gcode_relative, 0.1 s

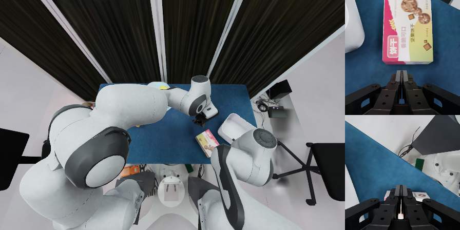R 260 -287 142, -11 -6 -99, -63 77 2, 1. L 432 -150 117, -31 -25 -92, -60 80 -2, 1. Camera 191 11 858, 35 4 -93, 11 -99 0

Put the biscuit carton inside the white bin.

T1 G91 G1 X-0.7 Y2.0 Z-2.1 A-0.5 B0.3 C-0.3 S0.4
T2 G91 G1 X0.0 Y0.4 Z0.0 A0.0 B0.0 C0.0 S0.3
